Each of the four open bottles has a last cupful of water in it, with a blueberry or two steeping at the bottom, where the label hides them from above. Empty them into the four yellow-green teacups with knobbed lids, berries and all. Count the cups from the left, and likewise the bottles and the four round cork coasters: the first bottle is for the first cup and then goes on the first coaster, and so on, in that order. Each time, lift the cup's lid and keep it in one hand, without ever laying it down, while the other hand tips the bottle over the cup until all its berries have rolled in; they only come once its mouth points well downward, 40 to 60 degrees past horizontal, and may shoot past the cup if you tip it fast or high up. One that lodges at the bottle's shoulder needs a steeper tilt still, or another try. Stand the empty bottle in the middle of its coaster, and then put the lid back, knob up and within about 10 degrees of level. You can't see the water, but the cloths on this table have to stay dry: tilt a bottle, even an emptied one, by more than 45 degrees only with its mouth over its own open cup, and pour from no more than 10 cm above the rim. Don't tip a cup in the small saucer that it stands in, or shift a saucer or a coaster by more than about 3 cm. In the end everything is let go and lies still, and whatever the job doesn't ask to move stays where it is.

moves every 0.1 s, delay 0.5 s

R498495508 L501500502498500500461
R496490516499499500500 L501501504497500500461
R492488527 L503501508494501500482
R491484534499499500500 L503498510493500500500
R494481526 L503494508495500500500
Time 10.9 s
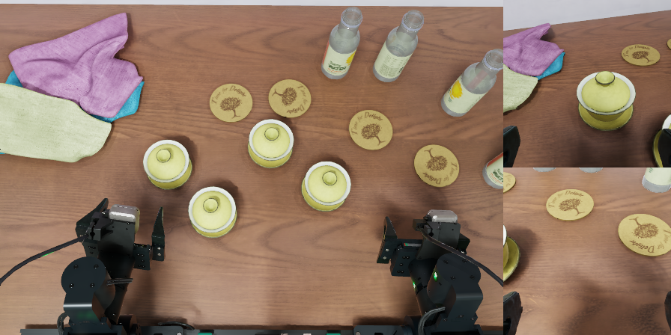C570 R576699299509551586600498491092 L450690305510531595599507487091

R495479529504501501500 L502486510498499499500
R492476536507501501500 L502482513498499499500
R492478535505500501500 L503484513497499499500
R491482536504501501500 L503486514497499499500
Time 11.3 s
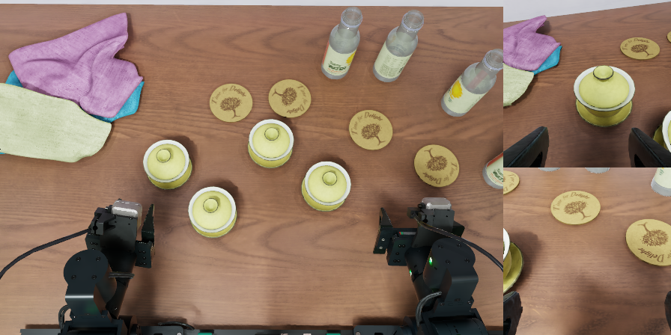C570 R573698307506554584600497495092 L451694307512539591599506485053

R490479542507501502500 L503485516497499499500
R489479544508501502500 L504485518496499499500
R489483544507501502500 L505485519496499499500
R488485545507501502500 L505485520496498499500
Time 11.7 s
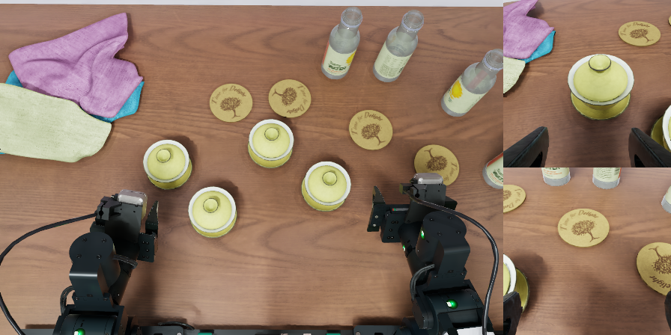C570 R571696315504553585600497497092 L452695309512546588599505484053

R487484548509501502500 L504485520497498499500
R491486535507502502500 L503484516
R491489535506502501500 L503484517500498499500
R490488541508502502500 L504484519499498499500
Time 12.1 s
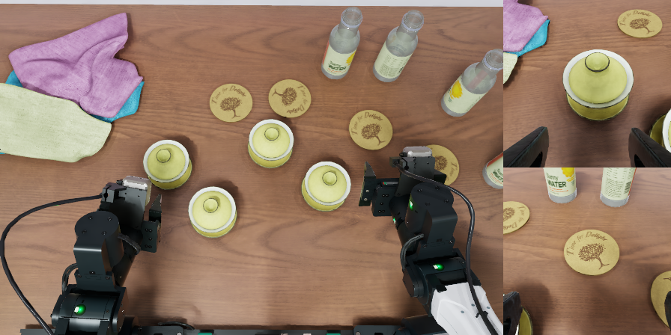C570 R567695329503549587600497498092 L454696313512555582599503483053

R487489549510502502500 L505486522497498499500
R490492536507502502500 L504486518
R490494536507502502500 L504486517499498499500
R490493541509502502500 L504487518498498499500
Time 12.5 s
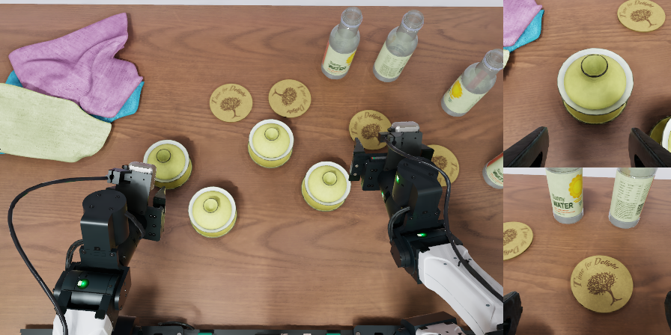C570 R564695338503546589600497499092 L455697316512560579599502484053

R487495548509501502500 L505486521498498499500
R490497535506501502500 L504487517
R490496533507501501500 L504489515499498499500
R490494534508502501500 L504487515500499499500
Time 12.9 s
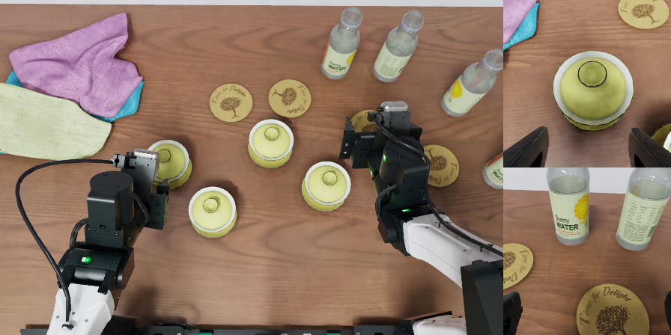C570 R561695350502540592600498498092 L456698320511566574599501484053

R490496535507502501500 L504487517500499499500
R492497530506501501500 L504488515500499500500
R494494523506501501500 L504488513
R494494520506501501500 L504487512501499499500
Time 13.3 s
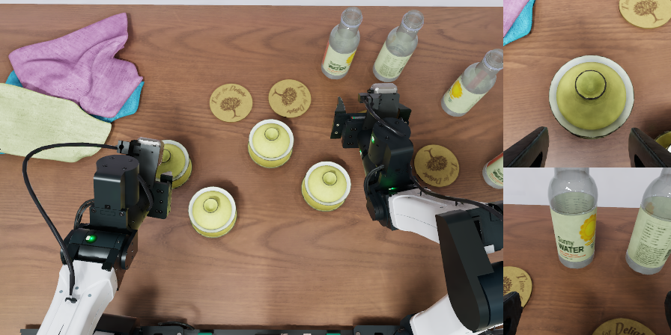C570 R558697361502534594600499498092 L457699323511570570599500485053

R494494519505501501500 L503488512
R494495518505501501500 L503488512
R494494517505501501500 L503488511502499499500
R495494516505501501500 L503487511
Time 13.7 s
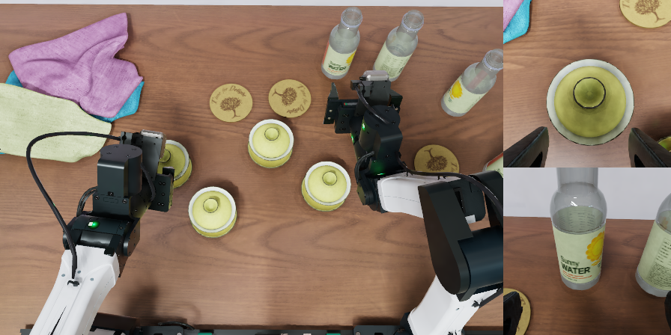C570 R555698369502530595600499498092 L458699325511573568599500485053

R495494516504501500500 L503487512502499499500
R495494517504501500500 L503488511
R495494514504501500500 L503489510
R496495511504501500500 L503488509
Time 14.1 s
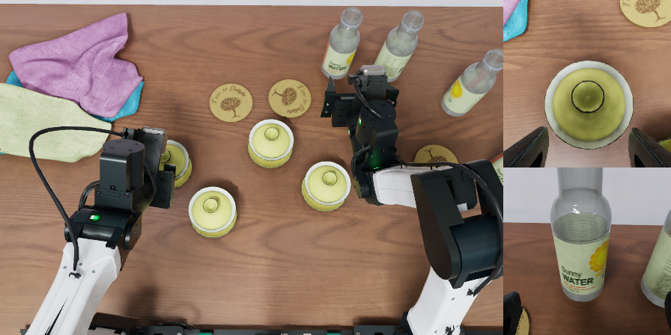C570 R554699373502528596600500498092 L458699326510574567599499485053

R496495508503501500500 L503488509
R496494508503501500500 L503488509
R496493508503501501500 L503488509
R497493508503501500500 L501490507
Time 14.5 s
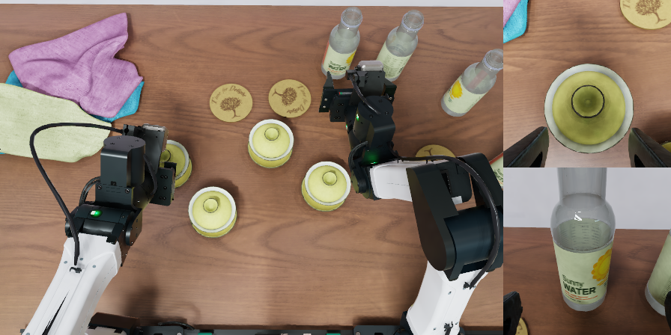C570 R554699375502527596600500498092 L458699327510574566599499485053

R498495506 L500495504
R499498504 L500498502
R500499502
hold
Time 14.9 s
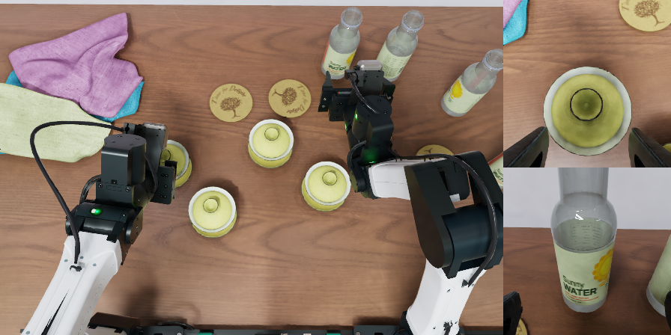C570 R553699376502527596600500498092 L459697328511573567599499485053

hold
hold
hold
hold
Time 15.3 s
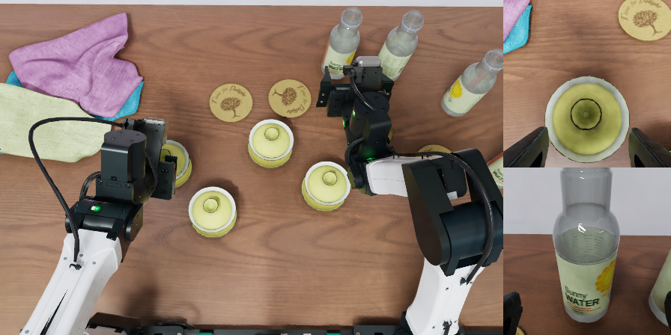C570 R553698377503525597600500497092 L459696329510573568599499486053

hold
R499502514 L500506507501500500500
R499504527 L501511514502500500500
R500507533 L501516515502500500500
R500511529 L500519510
R501510524 L499520505
R504509520 L498520501498500501500
R505509516 L498520496
R505509513 L497520493496500501500
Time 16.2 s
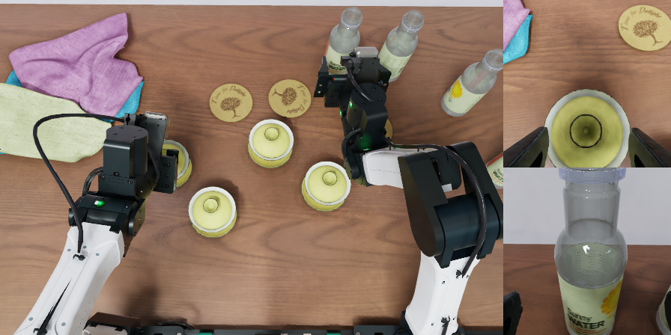C570 R551697386503523597600501497092 L460697335511569571599499486053

R504509510 L497522489494500501500
R504509509 L497522489494500501500
R504508508 L497520489494500501500
R504509508 L497521489494500501500
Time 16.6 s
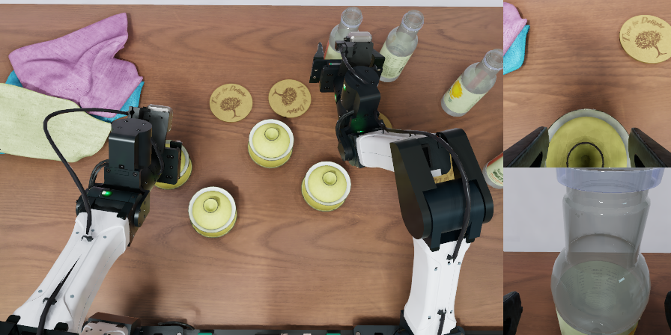C570 R551698392504522597600501496092 L460698339511568573599499486053

R504509508 L497521489494500501500
R504509506 L497520489494500501500
R504508503 L497518489495500501500
R504508501 L497516490496500501500
